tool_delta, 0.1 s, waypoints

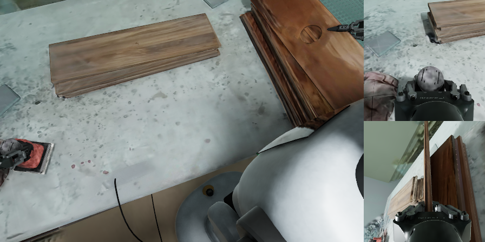R 533 640 625, -86 37 35, 46 86 21, 15. L -495 683 200, -6 77 64, 100 0 10, 63. Camera 823, 0 92 39, 100 0 0

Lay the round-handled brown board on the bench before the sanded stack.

R506484493499501500485 L500500500500500501459
